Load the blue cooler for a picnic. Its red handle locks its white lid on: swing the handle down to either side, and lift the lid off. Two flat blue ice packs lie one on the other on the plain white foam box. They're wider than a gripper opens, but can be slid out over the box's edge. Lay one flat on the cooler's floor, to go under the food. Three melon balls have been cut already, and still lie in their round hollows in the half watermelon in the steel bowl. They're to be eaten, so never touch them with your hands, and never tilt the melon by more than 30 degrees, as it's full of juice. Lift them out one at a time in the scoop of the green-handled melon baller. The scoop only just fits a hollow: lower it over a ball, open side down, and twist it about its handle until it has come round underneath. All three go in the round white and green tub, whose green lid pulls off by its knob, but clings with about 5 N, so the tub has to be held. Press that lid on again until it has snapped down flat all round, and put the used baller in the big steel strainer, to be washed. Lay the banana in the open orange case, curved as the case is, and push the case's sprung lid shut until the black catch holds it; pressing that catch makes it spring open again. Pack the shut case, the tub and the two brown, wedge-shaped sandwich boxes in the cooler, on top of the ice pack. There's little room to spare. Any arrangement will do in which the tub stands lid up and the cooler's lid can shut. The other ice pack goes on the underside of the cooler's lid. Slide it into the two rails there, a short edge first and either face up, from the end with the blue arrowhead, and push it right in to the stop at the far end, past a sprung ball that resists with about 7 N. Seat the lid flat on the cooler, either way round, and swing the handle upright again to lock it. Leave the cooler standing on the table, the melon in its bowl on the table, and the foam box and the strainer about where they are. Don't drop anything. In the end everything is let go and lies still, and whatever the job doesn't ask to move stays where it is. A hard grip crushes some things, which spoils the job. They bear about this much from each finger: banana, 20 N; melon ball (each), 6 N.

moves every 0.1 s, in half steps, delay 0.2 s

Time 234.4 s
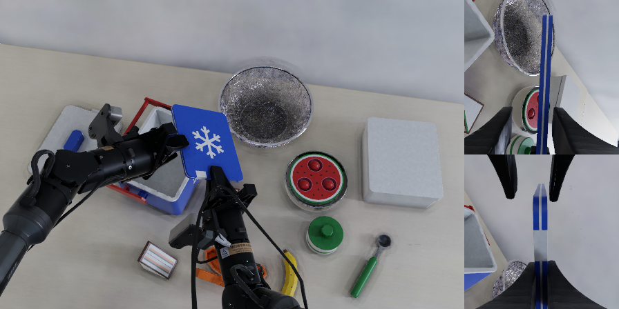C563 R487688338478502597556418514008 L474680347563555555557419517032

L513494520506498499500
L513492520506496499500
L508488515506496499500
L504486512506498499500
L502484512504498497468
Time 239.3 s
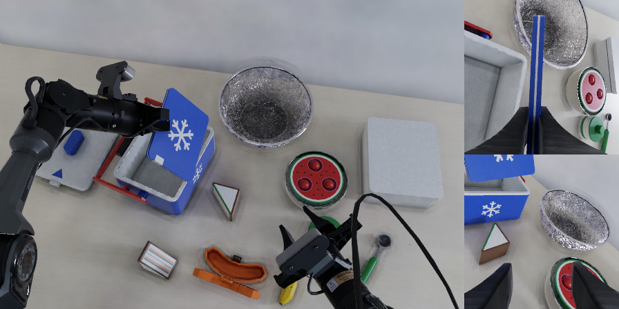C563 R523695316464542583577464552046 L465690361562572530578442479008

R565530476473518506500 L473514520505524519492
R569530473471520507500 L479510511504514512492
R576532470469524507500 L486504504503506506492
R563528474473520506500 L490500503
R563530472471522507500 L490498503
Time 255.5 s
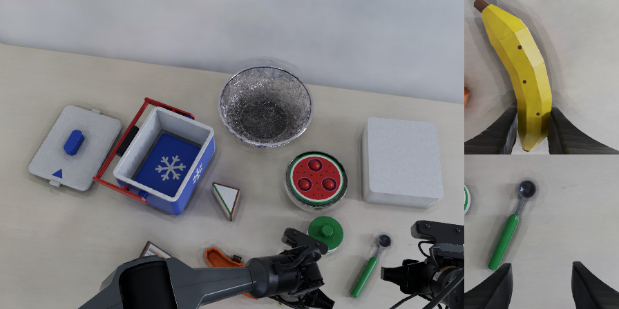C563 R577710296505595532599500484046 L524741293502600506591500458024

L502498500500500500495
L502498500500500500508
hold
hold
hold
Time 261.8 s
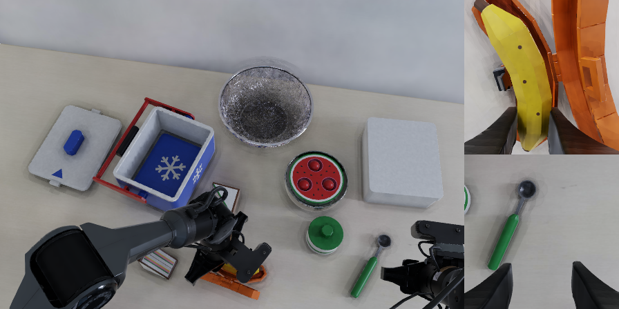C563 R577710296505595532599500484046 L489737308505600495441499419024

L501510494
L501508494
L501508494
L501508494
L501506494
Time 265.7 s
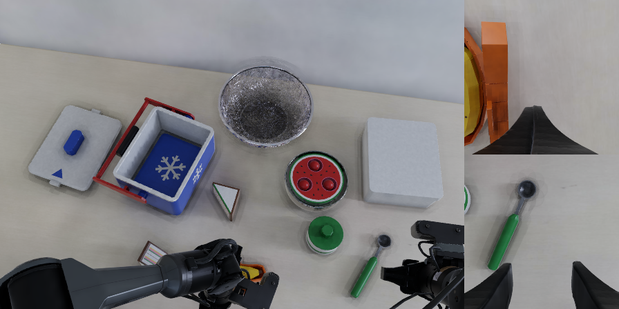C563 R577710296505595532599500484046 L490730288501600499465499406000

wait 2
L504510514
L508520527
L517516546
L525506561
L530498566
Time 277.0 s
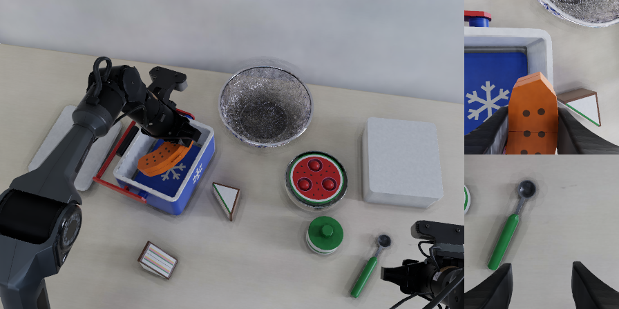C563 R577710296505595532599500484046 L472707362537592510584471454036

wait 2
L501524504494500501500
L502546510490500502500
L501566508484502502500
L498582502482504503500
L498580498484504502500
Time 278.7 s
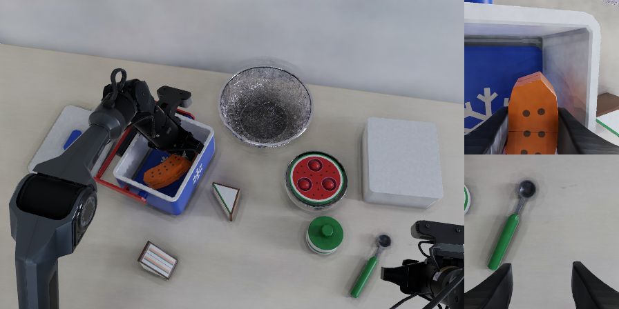C563 R577710296505595532599500484046 L472727363537593500584467457036

L504520483
L504514487
L505510491
L505508493
L505508493
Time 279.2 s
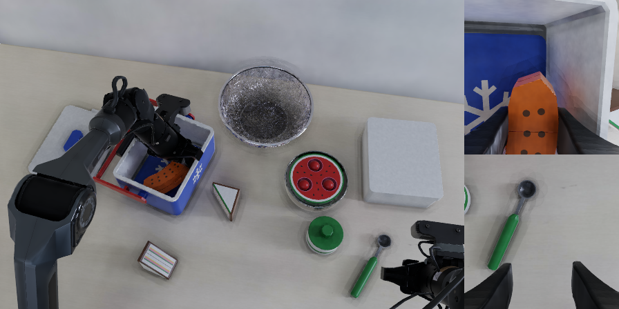C563 R577710296505595532599500484046 L471729361537593499584467458036

L505508493
L505508493
L503506495
L501504496
hold
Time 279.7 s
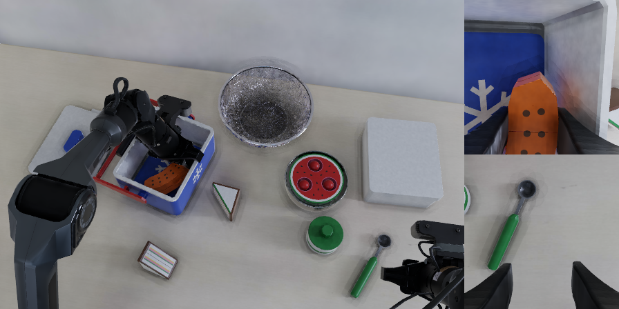C563 R577710296505595532599500484046 L472730360536593499584467457036

hold
hold
hold
L500502502500502500514
L500504502500502502507
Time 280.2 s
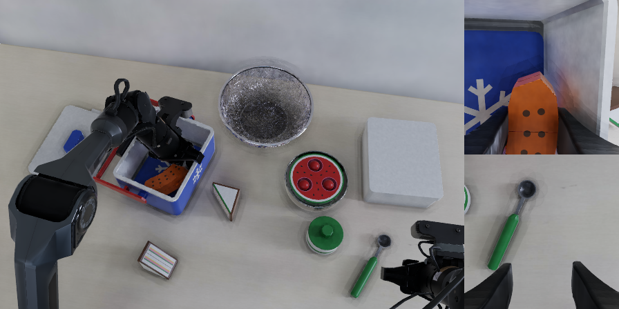C563 R577710296505595532599500484046 L472730360536593499584467457036

L492486503
L484466502
L472438504504498501500
L464418501506496501500
L462412500509490503500
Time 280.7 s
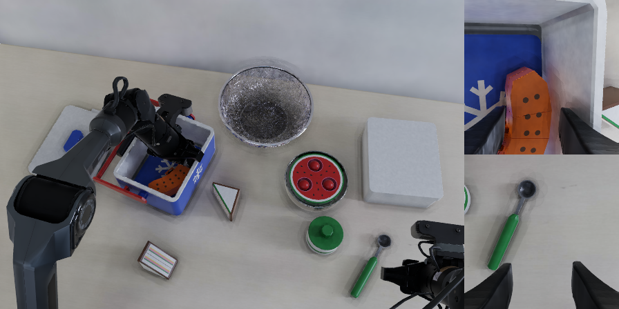C563 R577710296505595532599500484046 L471725360537593501583467455043

L463412498509484505500
L494444487501472508500
L520478475494462511500
L537504466486456512500
L545514465484454513500
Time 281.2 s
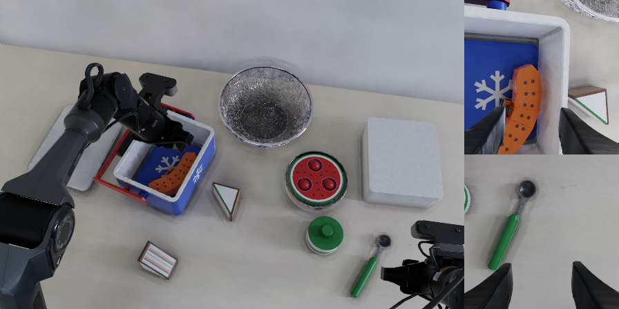C563 R577710296505595532599500484046 L469708360535593511589471465043

L544516471486452512500
L543518475488450512500
L543524475490450514500
L543528475490452514500
L543536475488452514500
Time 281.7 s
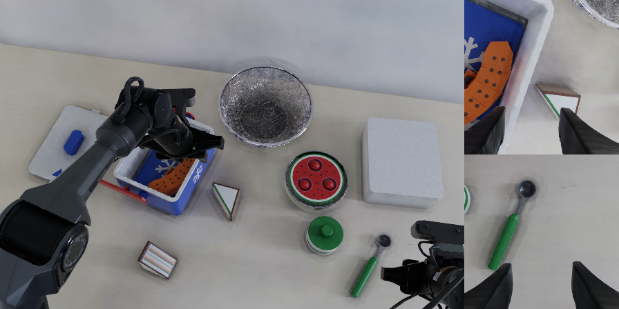C563 R577710296505595532599500484046 L480710352524596511597476496043

L543544475488452514500
L539544480490454514527
L534538485492460511527
L527532490494466511513
L514524496495476509500
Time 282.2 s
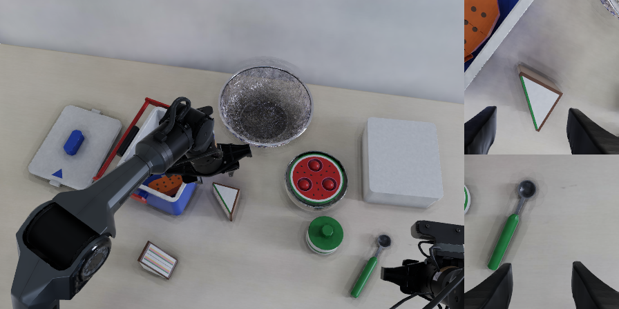C563 R577710296505595532599500484046 L491716346514599510595484528068

L508522497495482509500
L506522499495484509500
L508522497495484509500
L506520497495486509500
L506520497497486509500
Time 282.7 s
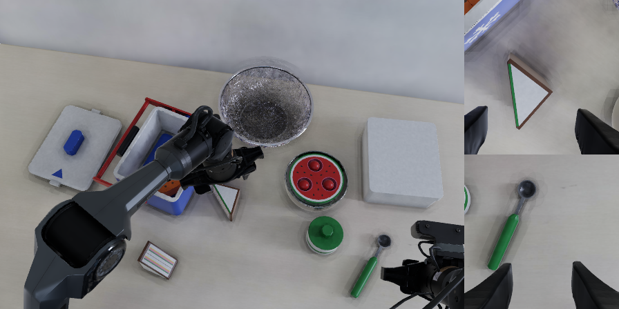C563 R577710296505595532599500484046 L495719345511599509590487540069

L504520497497488509500
L504520497497488509500
L500516500497490507500
L496512503497494507500
L492510503499496506500
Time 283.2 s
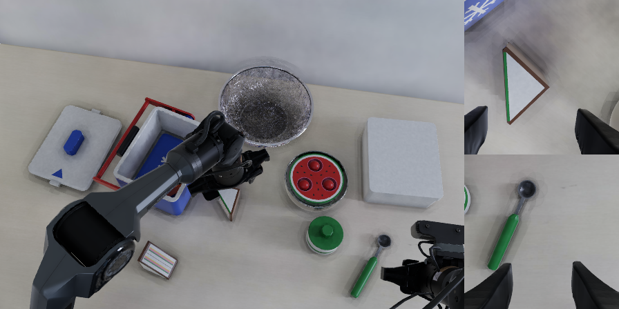C563 R577710296505595532599500484046 L497721343508599508587489547069

L492510503499498506500
L492510503499498506500
L492510503499498506500
L494508503
L496506503
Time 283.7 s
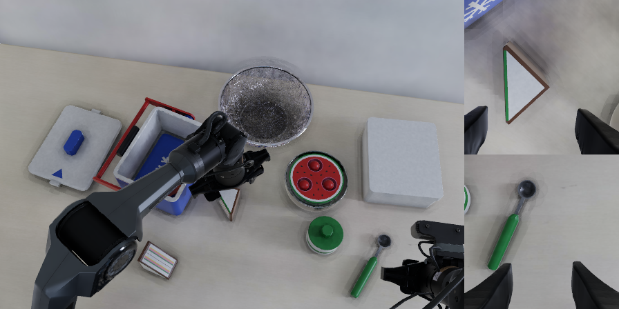C563 R577710296505595532599500484046 L497722344507599507587490548069

hold
hold
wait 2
L496518503498500502500
L493536507497498505500
L493532507
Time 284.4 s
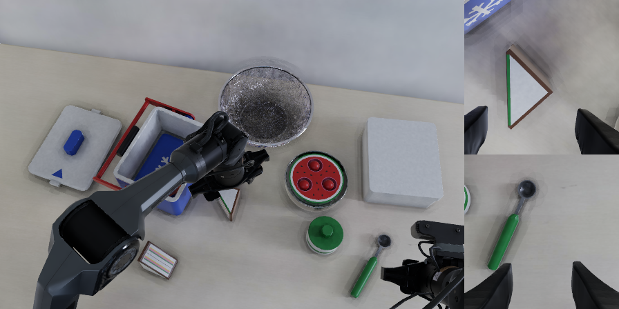C563 R577710296505595532599500484046 L497723344505600507587492549069

L495534509
L497530509500500502500
L497532509
L497526507
L497522507
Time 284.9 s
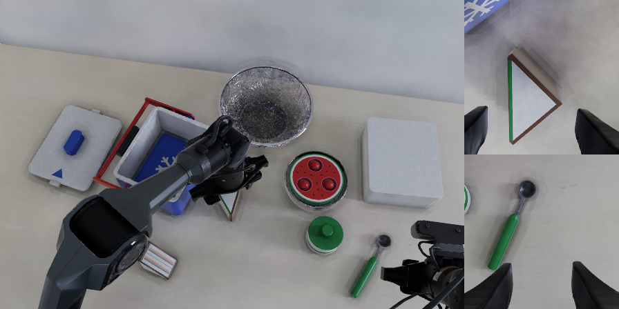C563 R577710296505595532599500484046 L496730344502600504587497549069

L497522505
L497524505
L496526503
L494526503
L494522503
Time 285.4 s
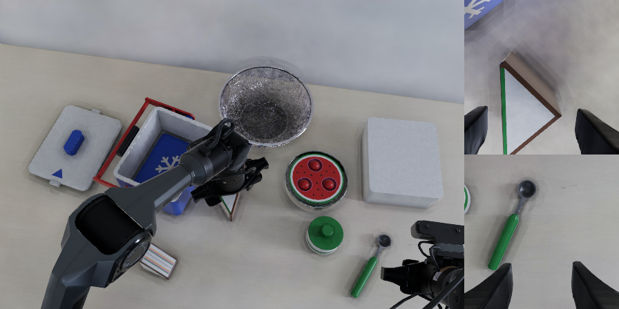C563 R577710296505595532599500484046 L496734345502600505587496549069

L494516503
L494510503
L494508503
L494508501
L496506501500498500494
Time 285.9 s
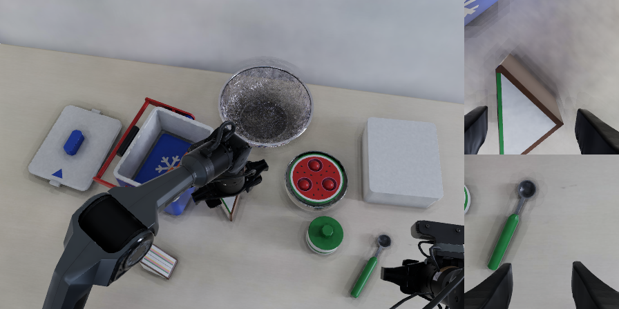C563 R577710296505595532599500484046 L496736345502600505587496549069

L496504501500500500494
L498502502500500500488
L498500500500500500488
L498500500500500500488
L500500500500500500488
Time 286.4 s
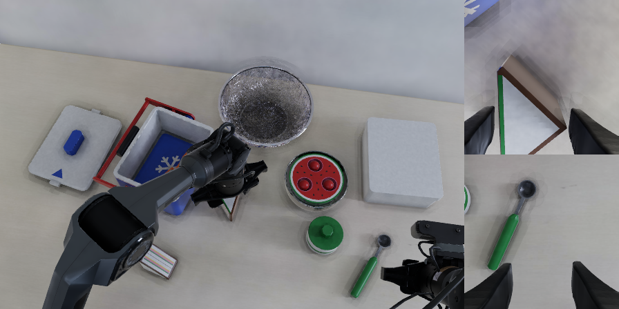C563 R577710296505595532599500484046 L496736345502600505587496549053

L500498500500500500488
L500498500500500500488
L500498500500500500494
L500498500500500500494
L500500500500500500494
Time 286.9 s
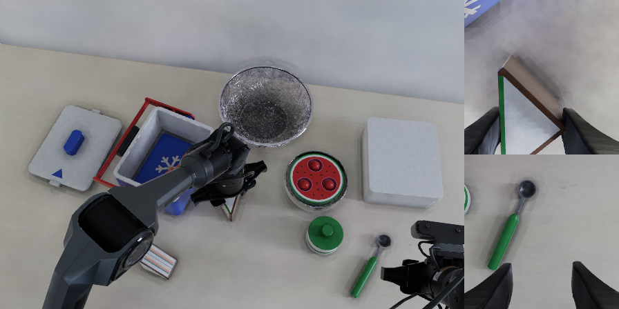C563 R577710296505595532599500484046 L496737345502600505587496549046

L500500500500500500504
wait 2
L498468502502504500500
L496436503504506499500
L493404509514520496500
L490382516521532495500
L487380520527540494500
L483388519527542494500
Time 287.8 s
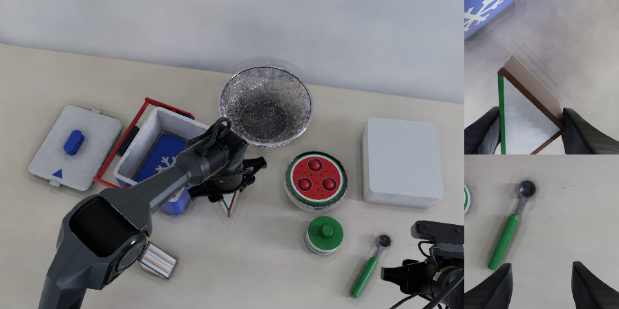C563 R577710296505595532599500484046 L495726346504599510591492541046

L478408515524544498500
L478422515520546501500
L478442515519548503500
L478454515515550506500
L480470517513550508500
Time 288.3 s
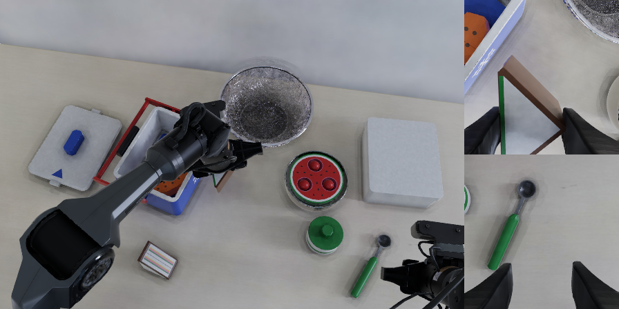C563 R577710296505595532599500484046 L492707350512597523598486510046

L482480517512550510500
L484486517510550511500
L485488519509550509500
L487488518509550509500
L487490520509550509500
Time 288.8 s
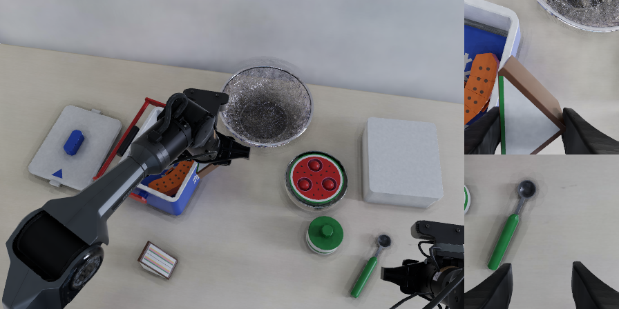C563 R577710296505595532599500484046 L486706353512596525597494475046

L489490520509550509500
L489492522509550509500
L491492522509548509500
L491494524507548509500
L491494524507548509500
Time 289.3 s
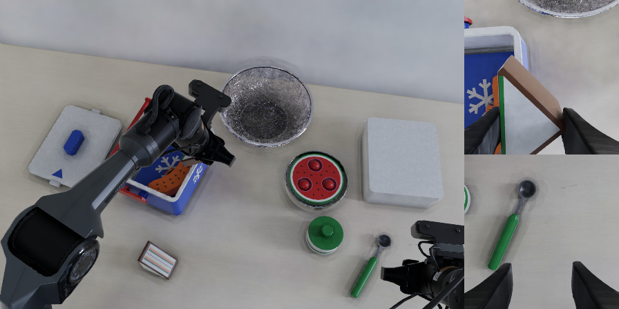C563 R577710296505595532599500484046 L481706356513596525582504443046

L489494522507550509500
L489494520507550509500
L489494520507550509500
L489494520507550509500
L489496520508548511500
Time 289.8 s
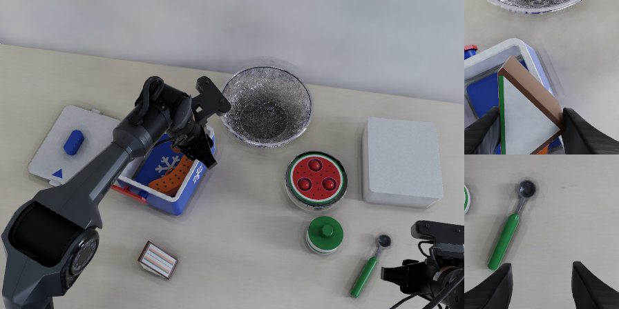C563 R577710296505595532599500484046 L477707360513596524557512419046

L489496518508548511500
L489496518507548509500
L487494520507550509500
L489494522507550509500
L489494520507550509500
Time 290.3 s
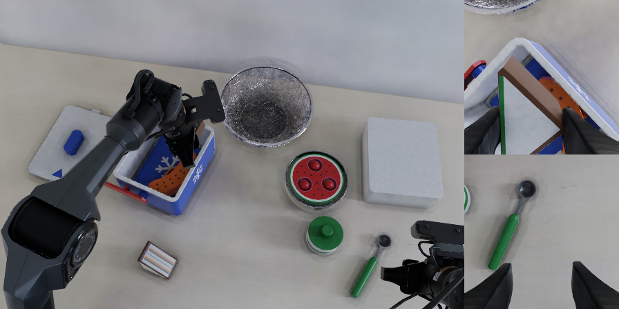C563 R577710296505595532599500484046 L472708363513596524525520405046

L489496520508548511500
L489496520508548511500
L489494520507548509500
L494494513505534505500
L496492511505530503500
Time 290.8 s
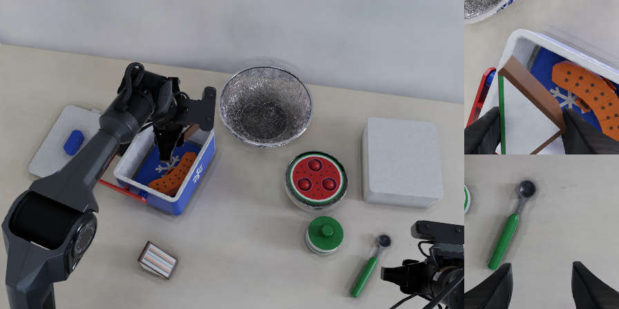C563 R577710296505595532599500484046 L468709367513596523494524403046

L498492510503528504500
L498494512503530506500
L496494513505530505500
L496494511505530505500
L496494513505532505500
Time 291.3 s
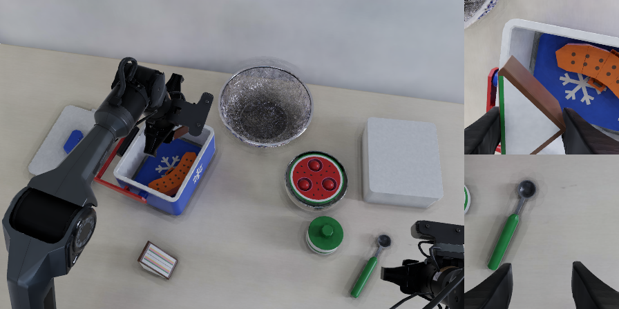C563 R577710296505595532599500484046 L465709370513597523471526408046

L500492510504522501500
L505492505502512498500
L507492503
L508492501
L508492501
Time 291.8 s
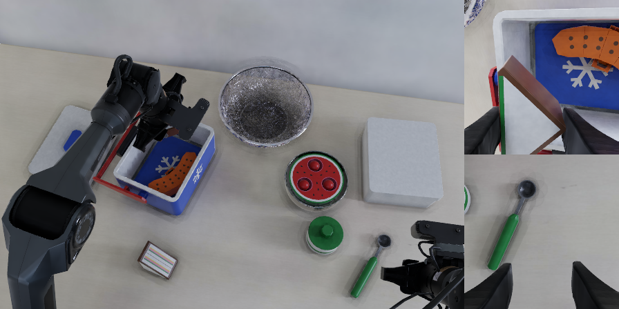C563 R577710296505595532599500484046 L463710371513597523456526414046

L508492501
L508492501
L504494501
hold
hold
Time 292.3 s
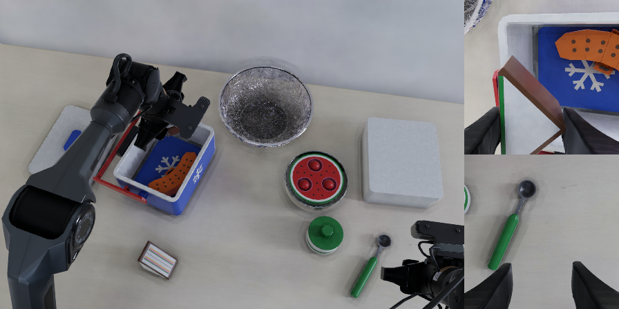C563 R577710296505595532599500484046 L464709372514596523456527414046

hold
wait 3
L502526500498498502500
L504552497494494503500
L504574499494496503500
L502584500
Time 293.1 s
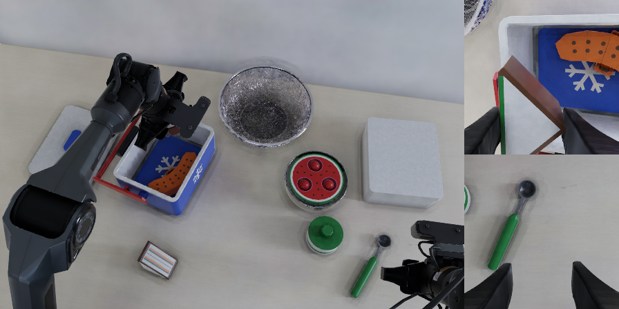C563 R577710296505595532599500484046 L464710372514596522456526414046

L502560500
L504550499
L504544501
L504540501
L510538498
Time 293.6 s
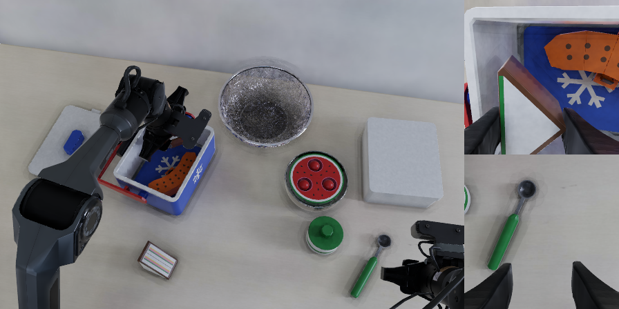C563 R577710296505595532599500484046 L463723372513597520458523412046

L514532498
L514526498
L516520498
L518514497
L520512497
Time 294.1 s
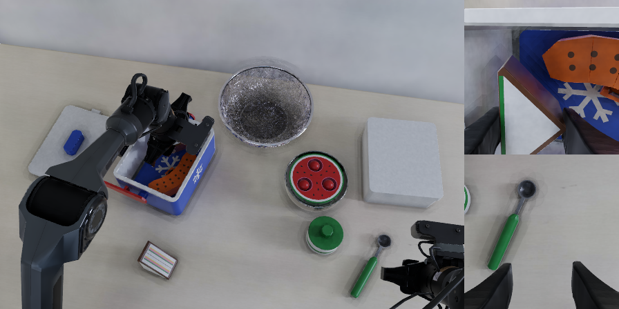C563 R577710296505595532599500484046 L465728372513597520457524413046

L520510499
L520508501
L515504504
L509502505
L505500505
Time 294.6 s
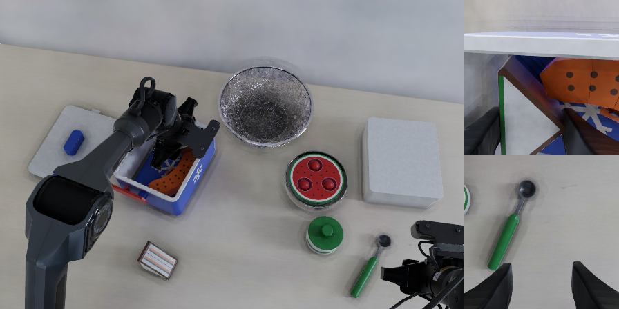C563 R577710296505595532599500484046 L468731371513597518458522412046

L505498505
L505500505
L505500505
L505500503
L503498504
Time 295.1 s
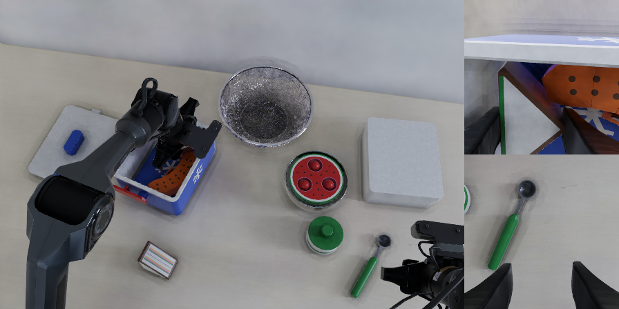C563 R577710296505595532599500484046 L468731371513597519458523412046

hold
hold
hold
L500500500500500500514
L500500500500500500508
hold
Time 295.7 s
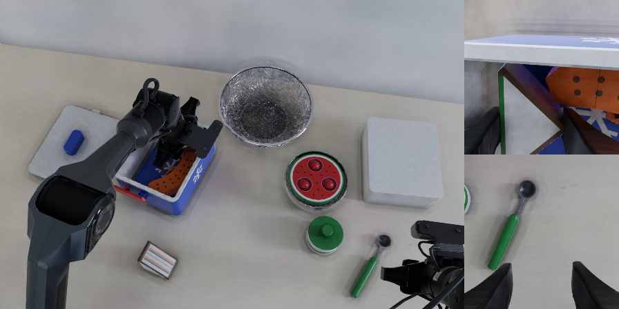C563 R577710296505595532599500484046 L468731372513597520458524413051

hold
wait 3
L495480495
L490460489
L485428482
L482404474
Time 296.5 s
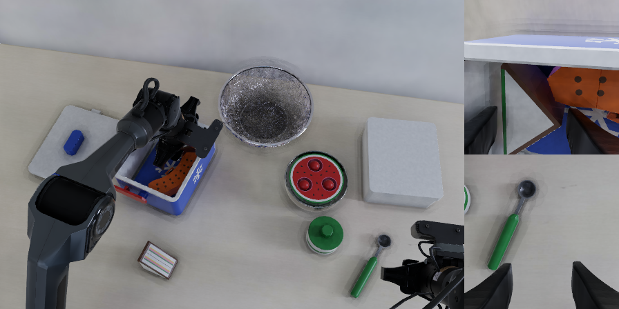C563 R577710296505595532599500484046 L469729372513597521458525413054

L483416468496488499511
L487438466493478497511
L486468464489466496506
L486490462487458494500
L486502460485454494500
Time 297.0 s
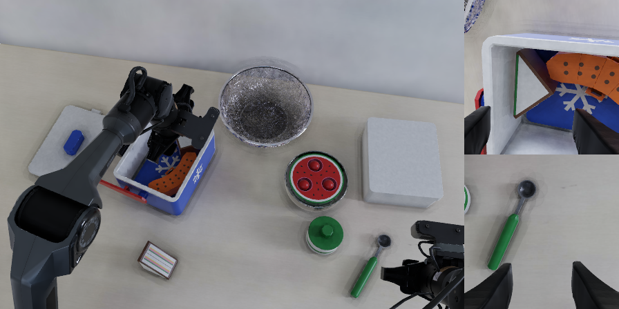C563 R577710296505595532599500484046 L467713367513597522467525409065

L487506457485452492500
L487506457485452494500
L487504457485450494500
L489504457485450494500
L489504457487450494500
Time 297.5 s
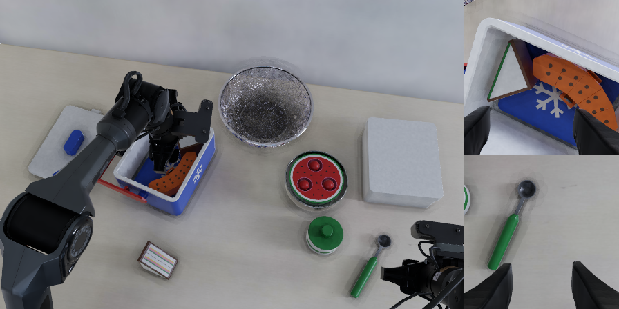C563 R577710296505595532599500484046 L466713361511598519501519402065

L489504457487450494500
L487504457487452494500
L487504457487450496500
L487504457487450496500
L487504457487450496500
